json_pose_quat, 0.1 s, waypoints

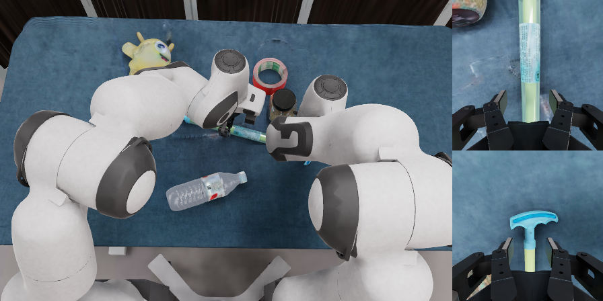R 434 -254 61, 1 0 -100, -96 29 -1, 42. L 499 -49 52, 0 0 -100, -96 29 0, 56. Camera 6 -35 1173, 34 0 -94, -1 -100 0
{"right": {"position": [0.434, -0.254, 0.061], "rotation": [0.006, -0.594, 0.804, -0.002], "gripper": 0.042}, "left": {"position": [0.499, -0.049, 0.052], "rotation": [0.002, 0.595, -0.803, 0.000], "gripper": 0.056}}

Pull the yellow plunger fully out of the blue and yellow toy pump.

{"right": {"position": [0.431, -0.252, 0.034], "rotation": [0.000, -0.596, 0.803, 0.000]}, "left": {"position": [0.495, -0.047, 0.033], "rotation": [0.002, 0.597, -0.803, 0.000]}}
